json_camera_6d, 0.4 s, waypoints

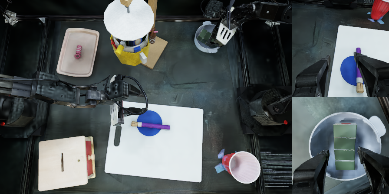R 272 -247 748, -30 8 95, 48 -85 22, 50. L -8 18 596, 89 8 46, 7 95 -32, 42. Camera 721, 1 -24 -97
{"right": {"position": [0.272, -0.247, 0.748], "rotation": [-0.824, -0.524, -0.216, 0.482, -0.848, 0.218], "gripper": 0.050}, "left": {"position": [-0.008, 0.018, 0.596], "rotation": [0.458, -0.313, -0.832, 0.072, 0.946, -0.316], "gripper": 0.042}}

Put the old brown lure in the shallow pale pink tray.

{"right": {"position": [0.282, -0.253, 0.690], "rotation": [-0.826, -0.510, -0.239, 0.485, -0.860, 0.159], "gripper": 0.040}, "left": {"position": [-0.029, 0.011, 0.567], "rotation": [0.260, -0.382, -0.887, 0.188, 0.921, -0.342], "gripper": 0.040}}
